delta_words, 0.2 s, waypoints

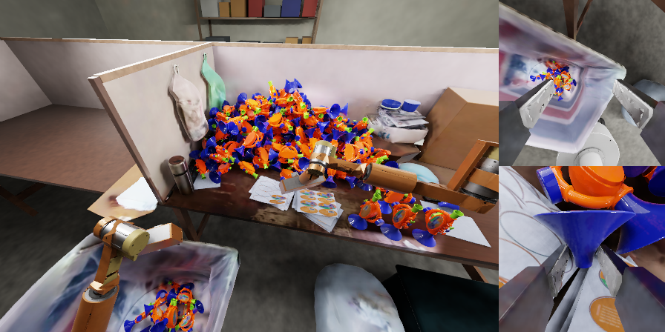R 203 571 509, 3 86 52, 97 -16 20, 27. L -289 606 268, 4 96 29, 96 -12 25, 59. Base. Camera 600, 0 66 76, 100 0 0

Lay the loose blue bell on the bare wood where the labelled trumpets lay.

R left 39 up 44 near 15 tipaway 0 close 27 L right 0 tipaway 0 close 1 B500500499
